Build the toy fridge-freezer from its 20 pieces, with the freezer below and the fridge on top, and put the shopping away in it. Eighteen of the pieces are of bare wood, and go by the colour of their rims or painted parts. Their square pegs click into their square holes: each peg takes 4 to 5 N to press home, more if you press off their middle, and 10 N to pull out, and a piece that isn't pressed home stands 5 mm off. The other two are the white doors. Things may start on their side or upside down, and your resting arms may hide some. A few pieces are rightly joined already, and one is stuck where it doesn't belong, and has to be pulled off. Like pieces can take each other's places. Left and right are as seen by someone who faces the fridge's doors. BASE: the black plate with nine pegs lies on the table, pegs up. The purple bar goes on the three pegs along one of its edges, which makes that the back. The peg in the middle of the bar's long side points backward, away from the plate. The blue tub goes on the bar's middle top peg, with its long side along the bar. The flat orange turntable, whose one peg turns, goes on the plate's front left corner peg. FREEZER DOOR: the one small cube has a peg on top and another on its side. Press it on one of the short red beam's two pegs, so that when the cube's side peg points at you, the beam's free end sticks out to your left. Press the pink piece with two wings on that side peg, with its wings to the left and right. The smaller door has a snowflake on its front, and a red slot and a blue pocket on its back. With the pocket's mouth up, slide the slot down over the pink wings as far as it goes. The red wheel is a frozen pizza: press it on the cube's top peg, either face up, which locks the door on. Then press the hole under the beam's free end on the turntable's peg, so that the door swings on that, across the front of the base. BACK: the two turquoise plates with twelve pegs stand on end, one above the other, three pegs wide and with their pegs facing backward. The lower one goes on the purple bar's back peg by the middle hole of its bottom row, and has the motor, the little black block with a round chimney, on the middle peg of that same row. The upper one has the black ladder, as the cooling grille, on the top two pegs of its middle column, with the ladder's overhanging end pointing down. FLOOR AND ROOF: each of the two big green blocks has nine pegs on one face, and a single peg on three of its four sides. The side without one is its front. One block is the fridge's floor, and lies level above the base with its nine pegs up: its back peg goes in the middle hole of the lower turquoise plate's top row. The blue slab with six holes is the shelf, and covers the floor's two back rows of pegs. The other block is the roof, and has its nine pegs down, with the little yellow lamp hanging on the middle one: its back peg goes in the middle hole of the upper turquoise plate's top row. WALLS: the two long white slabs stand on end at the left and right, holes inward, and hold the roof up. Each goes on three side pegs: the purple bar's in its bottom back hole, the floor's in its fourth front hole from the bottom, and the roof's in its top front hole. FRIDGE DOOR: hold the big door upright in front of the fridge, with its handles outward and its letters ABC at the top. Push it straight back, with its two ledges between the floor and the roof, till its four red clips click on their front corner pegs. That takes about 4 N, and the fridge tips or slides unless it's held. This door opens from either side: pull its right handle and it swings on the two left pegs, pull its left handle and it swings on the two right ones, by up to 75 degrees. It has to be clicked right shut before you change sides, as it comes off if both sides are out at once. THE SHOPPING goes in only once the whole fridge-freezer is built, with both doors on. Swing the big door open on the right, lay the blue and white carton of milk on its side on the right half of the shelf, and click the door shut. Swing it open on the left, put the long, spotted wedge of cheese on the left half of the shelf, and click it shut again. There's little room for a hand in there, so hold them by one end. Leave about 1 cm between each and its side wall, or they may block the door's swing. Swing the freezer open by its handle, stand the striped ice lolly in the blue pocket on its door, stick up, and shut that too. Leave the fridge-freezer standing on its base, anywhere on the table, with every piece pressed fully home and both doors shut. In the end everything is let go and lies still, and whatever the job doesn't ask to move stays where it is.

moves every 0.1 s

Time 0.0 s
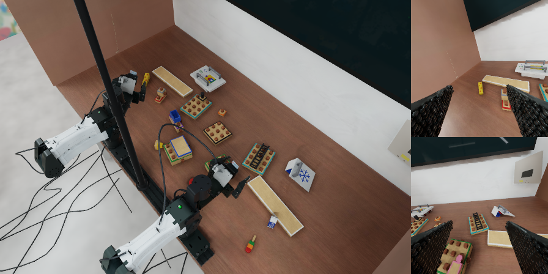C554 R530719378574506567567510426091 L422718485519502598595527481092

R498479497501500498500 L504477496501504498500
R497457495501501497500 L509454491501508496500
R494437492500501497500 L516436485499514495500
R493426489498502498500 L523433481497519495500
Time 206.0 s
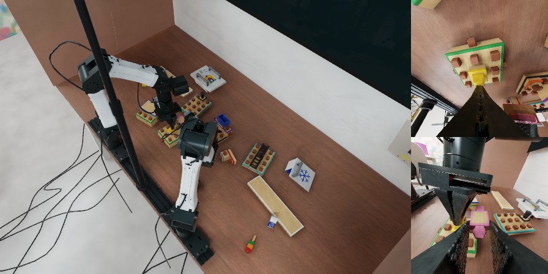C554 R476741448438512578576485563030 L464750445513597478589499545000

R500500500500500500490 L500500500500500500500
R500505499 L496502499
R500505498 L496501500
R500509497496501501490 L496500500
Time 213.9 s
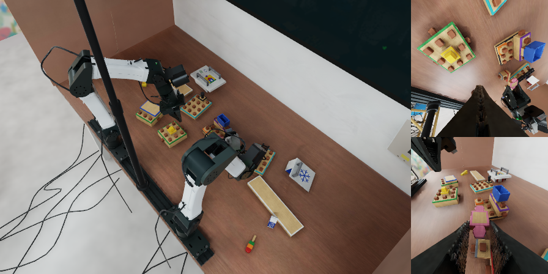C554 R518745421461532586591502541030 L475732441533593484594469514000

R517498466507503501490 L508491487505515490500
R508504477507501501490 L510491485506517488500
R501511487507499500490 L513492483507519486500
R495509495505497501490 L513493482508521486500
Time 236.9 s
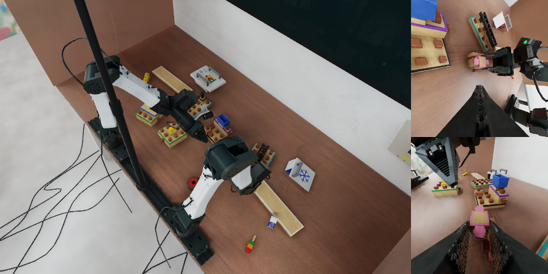C554 R521756415458521588590498543030 L501744423569562462523432430000

R499505501
R499505500
R499505500
R499505500
R499505500
R499505500
R499505500
R499505500
R499505500
R501500497498501500514
R503496493499501500514
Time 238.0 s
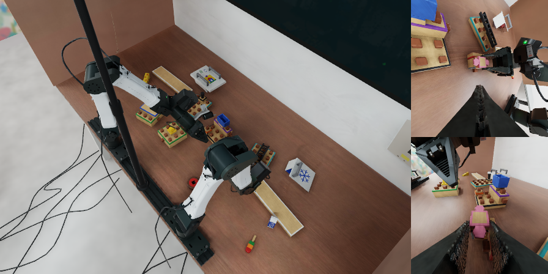C554 R520756415457521588590500544036 L501744423569562462523432430000

R504496494499501499512
R508497498500502496500
R508497499500502496500
R508497499500502497500
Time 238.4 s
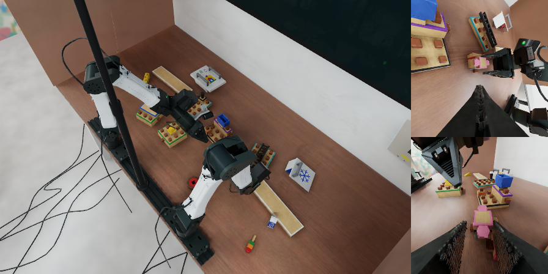C554 R519756414456521587589500545042 L501744423569562462523432430000

R508496499500502497500
R508496499500502498500
R508496499500502498500
R508496499500503498500
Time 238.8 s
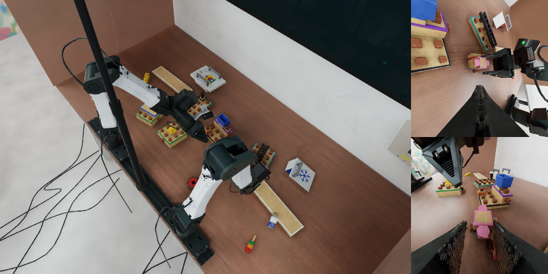C554 R519756414456521587589500545042 L501744423569562462523432430000

R510492496500503498500 L495488509503498500500
R511488493500503498500 L490477518507496500500
R513483490500503497500 L491465526510495497500
R515485494502502494500 L500470525510496495500
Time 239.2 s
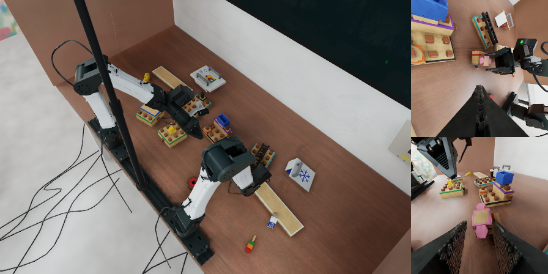C554 R518755411456523587590508544042 L496739425568565466526435428000

R518481497504501490500 L498472527511495497500
R519477497505501489500 L491473530513494500500
R520475497505501488500 L489470532514494499500
R519473501504499484500 L491464535515494498500
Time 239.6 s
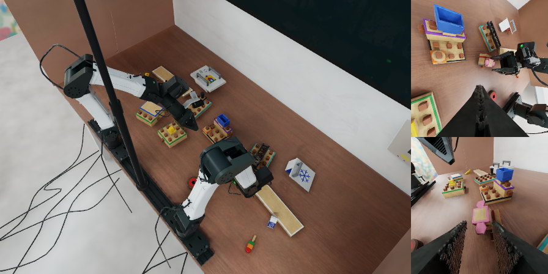C554 R518755409455527585589513543042 L490732431566571475532443424000

R518471504502498482500 L488465536516494499500
R517472505501497480500 L488468536516494500500
R516475507499496480500 L487466536516494500500
R515478509497496480500 L485466537516494501500
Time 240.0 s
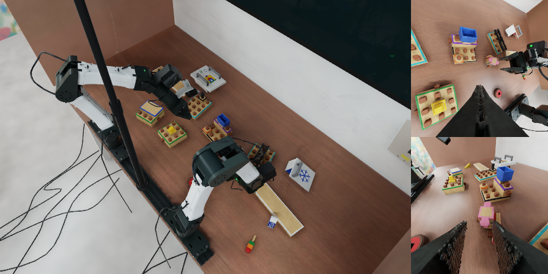C554 R520752408455538581589509545042 L483724439564576486538454420000

R513479510496496480500 L486467536516494500500
R513478511493496479500 L494475527513496499500
R513478511490496479500 L500485518509497498500
R513478512489495478500 L502493513506498499500
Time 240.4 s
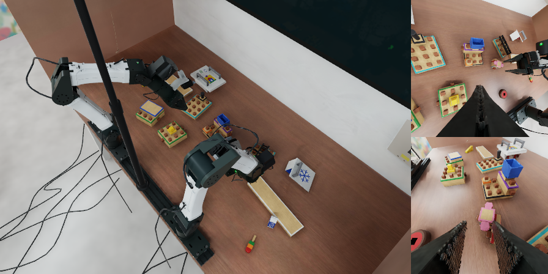C554 R519750410456555571587505549042 L480718444564577495540461417000

R514479511488495478500 L502494511504498499500
R514479511487496478500 L502494510504498499500
R515478511487496478500 L502494509503498499500
R515478511487497479500 L502494509503498499500
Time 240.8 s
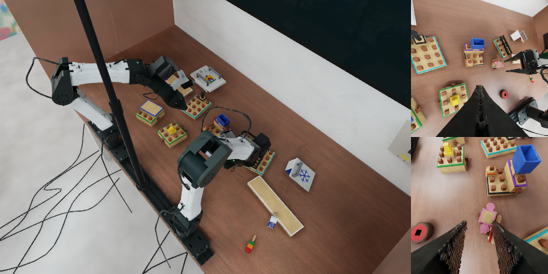C554 R518749412461574554583503556042 L480718445564577496541462417000

R515480511487497480500 L502494509503498499500
R514480511486497480486 L502494509503498499500
R514480511486498481486 L502494509503498499500
R515481512486498481478 L502494509503498499500
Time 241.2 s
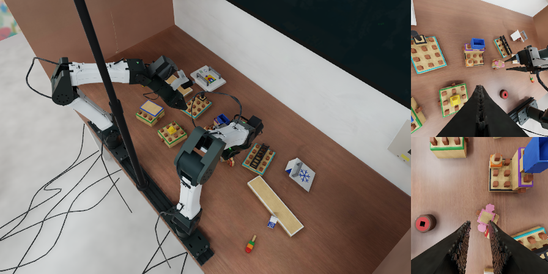C554 R517747414471589535579501562026 L480718445564577496541462417000

R514484511485498482484 L502494509503499499500
R514486510485498482478 L502494507
R514485511485498482485 L502496504
R514485511486498482500 L501498503
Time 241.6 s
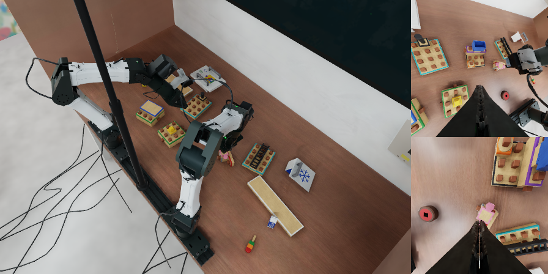C554 R517746415481597516575504566000 L480717446564577498541463416000

R513486512486498482500 L501497503
R513490510491500485500 L501501503500499501500
R513494510497501488500 L500503503
R513495507500502491500 L500506502500499502500
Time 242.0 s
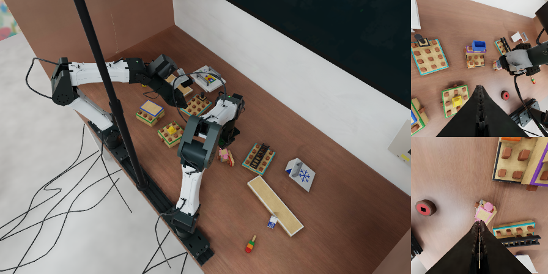C554 R518747416495600499573505568000 L480717446564577498541464416000

R511495508502501493500 L499509502499499503500
R508493509503501495500 L499509502499499503500
R507492509504501497500 L499508502499499503500
R506491509504501498500 L499508502499499503500
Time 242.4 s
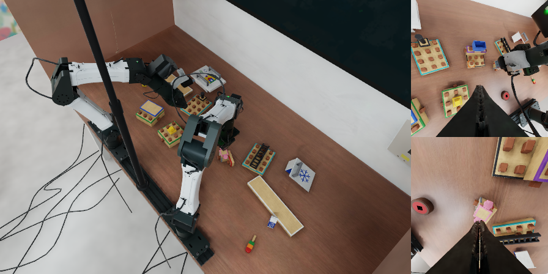C554 R518747415498600496574504568000 L480717446564577498541464416000

R506491509505501499500 L499508502499499503500
R506490510505501499500 L499508502499499503500
R506489510505501499500 L499508502499499503500
R506489510505501499500 L500507501
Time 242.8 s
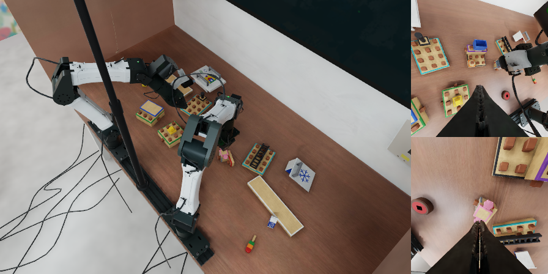C554 R518748415498600496574504567000 L480719447563578498542464417000

R506489511506500499500 L500505501
R506488511506500498500 L499503500
R506488511506500498500 L499502500
R506488510506500499500 L499502500
R505488510506501499500 L499502500
R505488510506501499500 L499502500
R505488510506500499500 L499502500
R505488510506500499500 L500502500
R505488510506500499500 L500502500
R505488510506500499500 L500502500
R505488510506500499500
R506488510506500499500 L500502500
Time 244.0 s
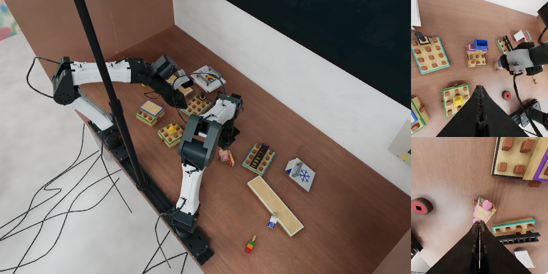C554 R519747416499600497574503567000 L480719447562578498542464417000

R504490508505500499500
R502493505503500499500
R501494503
R502494503
R502494503
R501494503
R501493503
R502494503
R502494503
R502494503
R502494503
R502493503
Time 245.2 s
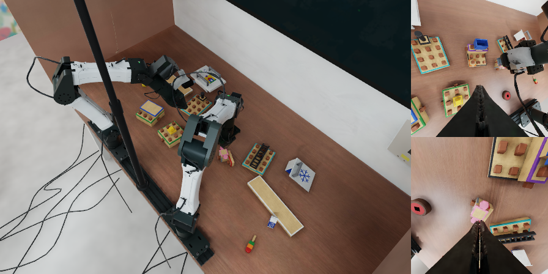C554 R519747417500600498574502568000 L480719447562578498543464417000

R501494503
R501495502
R500496501
R500496501
R500496501
R500496501
R500496501
R500496501
R500496501
R500496501
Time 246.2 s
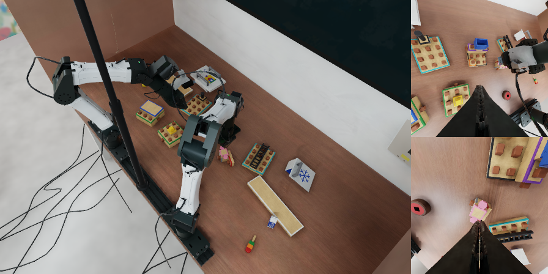C554 R520746418500600499574501568000 L480720447562578498543464417000

R500498501
hold
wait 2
R501499499502506500500
R502500497504512500500
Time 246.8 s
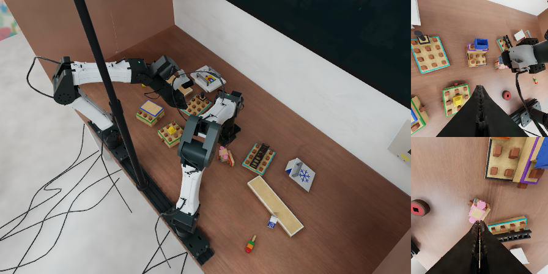C554 R520745418501600500574500567000 L480720447562578498543464417000

R502504493503517501500
R499511486500520503500
R497521485497516505500
R495525486496511505500
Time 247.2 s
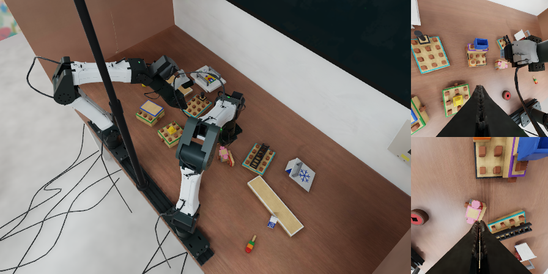C554 R522745419503600507583494555000 L480720447562578498543464417000

R495525488495507504500
R495523487494504504500
R495523488495503504500
R495525488494503504500
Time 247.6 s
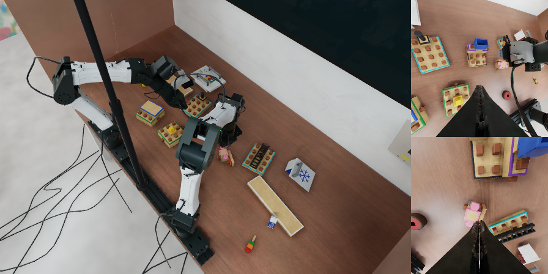C554 R522747419503600508584493553000 L480720447562578498543464417000

R495525487494503505500
R494525488494502505500
R493528487493502505500
R492529487493502505500
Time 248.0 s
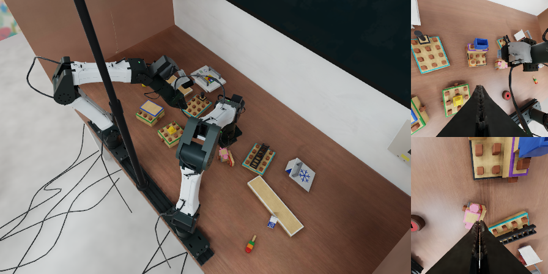C554 R522748419503600509585492553000 L480720447562578498543464417000

R492527487493502505500
R492525486493502505500
R492523487493502505500
R492522487493502505500
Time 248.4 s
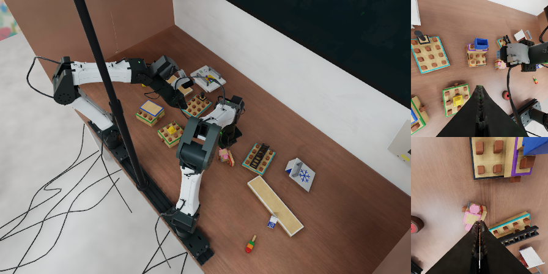C554 R522750419503600509585493553000 L480720447562578498543464417000

R492521487493502505500
R492521487493502505500
R493521487493502505500
R493522487493502505500
R492521488493502505500
R493521487493502505500
R493521487493502504500
R493521488493501504500
R493521487493501505500
R493521487493501505500
R493521488493501504500
R493521487493501504500
R493521487493502504500
R493521487493502505500
R493521487493501504500
R493521487493501504500
R493521487493501505500
R493521487493501505500
R493521487493501504500
R493521487493501504500
R493521487493501504500
R494521488493501504500
R495521489493500503500
R494523488493500504500
R493526485492500504500
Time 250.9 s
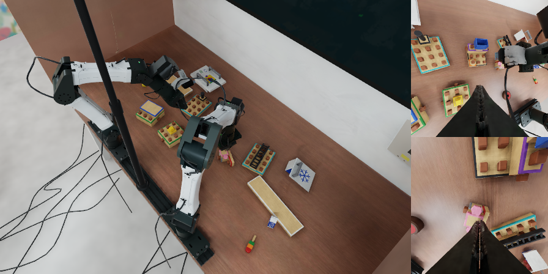C554 R521752418502600506585495553000 L480720447562578498543464417000

R492528483491500505500
R491528483490500505500
R492523485492500504500
R493523486492500504500
R493522486492500504500
R493522486492500504500
R496511493496500502500
R500501500500500500500
R503494503503500499500
R506487506505501498500
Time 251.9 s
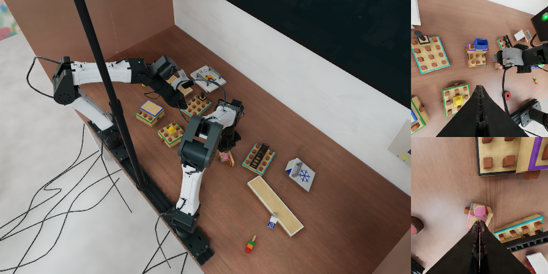C554 R521754417501600504585496553000 L480720447562578498543464417000

R506484506505501498500
R505484505504501498500
R505486504503501499500
R504488503
